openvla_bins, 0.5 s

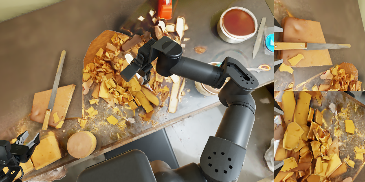R 0 -69 892, -22 41 88, -73 -67 14, 81. L -483 205 839, 10 -58 81, 99 14 -3, 50. Camera 1017, 0 -16 -99

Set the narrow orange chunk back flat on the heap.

121 144 135 119 143 194 153 128 128 128 128 128 128 120
